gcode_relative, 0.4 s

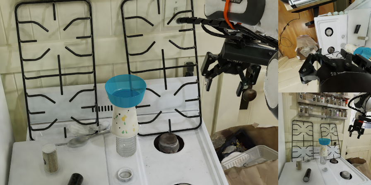R 457 -104 316, 1 19 -98, 33 92 18, 80. Camera -376 403 1006, 77 -25 -59, -31 -95 0

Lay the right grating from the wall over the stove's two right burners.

G91 G1 X58.1 Y10.2 Z-7.5 A2.6 B-7.5 C-4.5 S72.9
